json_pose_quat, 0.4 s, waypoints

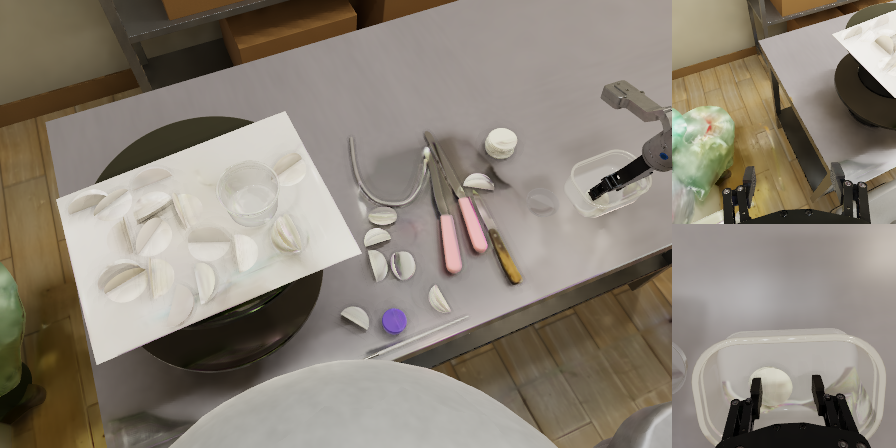R 363 -648 26, 18 2 -98, 1 -100 -2, 47. L 258 434 372, 76 -30 -58, -36 -93 1, 71. Camera 94 3 833, 43 -18 -89, -38 -92 0
{"right": {"position": [0.363, -0.648, 0.026], "rotation": [0.010, -0.996, -0.004, -0.093], "gripper": 0.047}, "left": {"position": [0.258, 0.434, 0.372], "rotation": [0.087, 0.874, -0.162, 0.450], "gripper": 0.071}}

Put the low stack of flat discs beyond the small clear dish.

{"right": {"position": [0.363, -0.652, 0.018], "rotation": [0.030, -0.995, 0.000, -0.093], "gripper": 0.037}}
